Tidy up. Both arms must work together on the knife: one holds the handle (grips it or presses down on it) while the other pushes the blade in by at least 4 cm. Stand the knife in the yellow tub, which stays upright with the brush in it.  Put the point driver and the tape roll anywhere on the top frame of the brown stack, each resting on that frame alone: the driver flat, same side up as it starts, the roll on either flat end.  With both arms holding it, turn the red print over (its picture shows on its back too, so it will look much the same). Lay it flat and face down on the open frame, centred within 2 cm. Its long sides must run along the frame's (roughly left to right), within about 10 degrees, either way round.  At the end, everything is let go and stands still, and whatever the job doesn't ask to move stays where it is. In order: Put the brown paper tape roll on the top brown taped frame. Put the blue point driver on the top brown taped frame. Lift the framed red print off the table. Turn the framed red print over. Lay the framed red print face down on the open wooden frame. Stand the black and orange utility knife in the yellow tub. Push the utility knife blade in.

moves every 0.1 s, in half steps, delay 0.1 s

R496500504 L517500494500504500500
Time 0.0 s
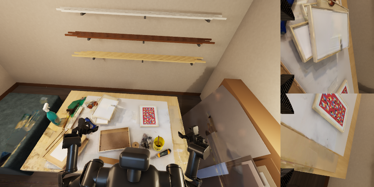C546 R618776396473558577594497535106e596765280 L400777406537556574590497458105e398758283

R491502507 L533500487500506500500
R483502514500502500494 L573504473498514502500
R474504522498502500494 L604506460498522502500
R459504530498502500489 L625506451500526502500
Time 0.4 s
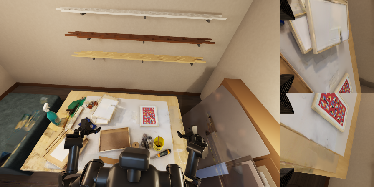C546 R616777398474559577594498534102e595765282 L412777402542557570586498449105e399758280

R452506538500504500491 L633508448498528502500
R440506545500502502487 L637508449498528502494
R437508548498502502490 L633506448498528502494
R437506550498504500486 L636506446498528502493
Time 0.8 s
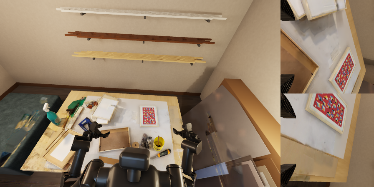C546 R607779405476560577595498531091e591767287 L436777393553558562576499435103e400759277

R435508550498504500490 L635504448498528502500
R433508548498502502486 L636504446498528502500
R435508548498502502490 L633500450500528502500
R442508545498504502487 L635498452502528502500
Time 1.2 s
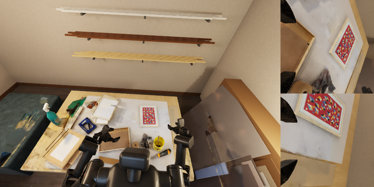C546 R595781415479561576596499528076e585767295 L463779382563560549562498422097e402760278

R444508543498502502491 L633498452502528504500
R455506534498502500491e485494529 L627496454500526504495
R463504527498502500494e492494521 L619494457502526502495
R478504516498500500495 L587494470502520500495
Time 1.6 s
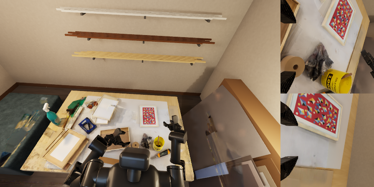C546 R585782423481562576597499525064e580767302 L489780372570562536547500412096e404762287

R485502513 L556496481500512500500
R493502505 L526494496
R496500502 L510496501
L502498504
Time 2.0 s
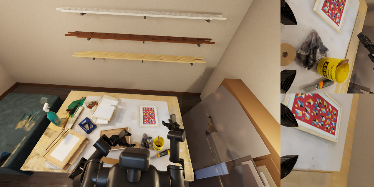C546 R583783425480563575597500526060e580766304 L499779368572562531540499408092e407763293

L500498502
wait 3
Re525494492
Re553486487
R508500499e568480484
R508502497e570476482
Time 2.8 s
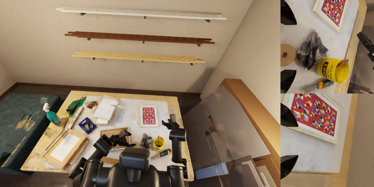C546 R581782425479562576597501526060e585765303 L499779368572562531540500408092e407763293

R516502496e576468481
R527504494499504494500e582462482
R531506495499506492500e582456482
R530504497499508492500e586448482
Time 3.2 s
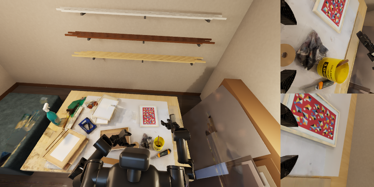C546 R580782425477561575596502528060e596760301 L499779368572562531540500408092e407763293

R516500498498506496500e596434483
R514500497e610418482
R514502495e610410482
R519502494498506500500e604404486
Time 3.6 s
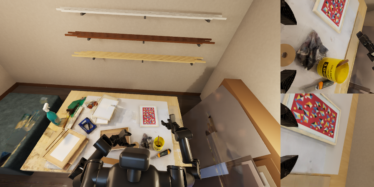C546 R580782426478561576596499528060e605754300 L499779368572562531540500408092e407763293

R523504492496508500500e596400487
R529508491494510499500e585398492
R533508489494512499500e573402495
R537510489494512499500e557410497
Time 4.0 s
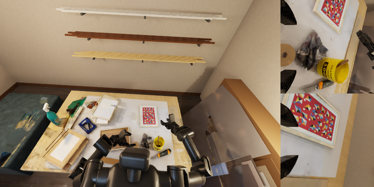C546 R578782426476560576595499530060e618741299 L499779368572562531540500408092e407763293

R537510489494512501500e544416500
R543508490494516501500e538416504
R549506491494518499500e534416505
R555506491492520499500e528416507
